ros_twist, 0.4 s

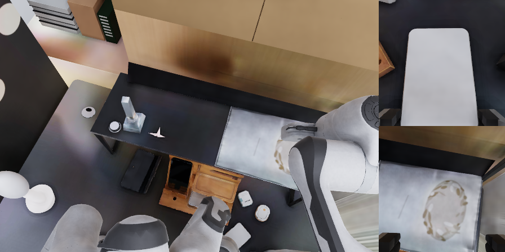R 330 -313 433, 23 -1 -97, -2 -100 0, 78. L 71 -141 20, 18 -20 -96, -74 -67 -1, 68. Camera 8 6 1133, 43 2 -90, 8 -100 1

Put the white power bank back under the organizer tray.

right_twist: {linear: {x: 0.000, y: 0.000, z: 0.000}, angular: {x: 0.00, y: 0.00, z: 0.00}}
right_gripper: {position: 0.078}
left_twist: {linear: {x: 0.028, y: 0.038, z: 0.037}, angular: {x: 0.00, y: -0.01, z: 0.57}}
left_gripper: {position: 0.061}
